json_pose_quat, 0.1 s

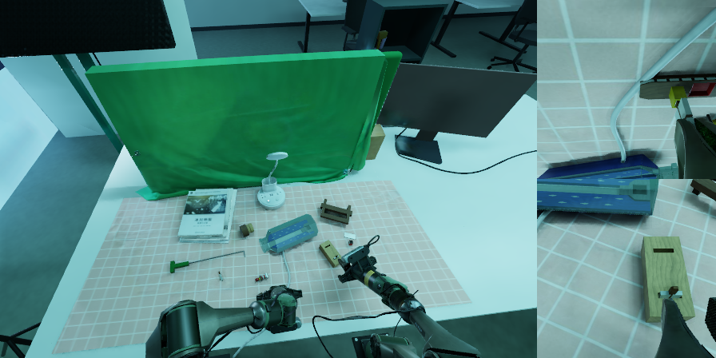R 269 -258 86, 71 26 -66, 38 -93 4, 25. L 190 -4 59, 45 2 -89, -4 100 1, 4. Camera -42 31 916, 66 -4 -75, -8 -100 -2
{"right": {"position": [0.269, -0.258, 0.086], "rotation": [0.063, -0.891, -0.182, -0.410], "gripper": 0.025}, "left": {"position": [0.190, -0.004, 0.059], "rotation": [0.233, -0.017, 0.972, 0.008], "gripper": 0.004}}

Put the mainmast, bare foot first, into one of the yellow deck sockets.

{"right": {"gripper": 0.026}, "left": {"position": [0.190, -0.003, 0.057], "rotation": [0.230, -0.017, 0.973, 0.009], "gripper": 0.000}}
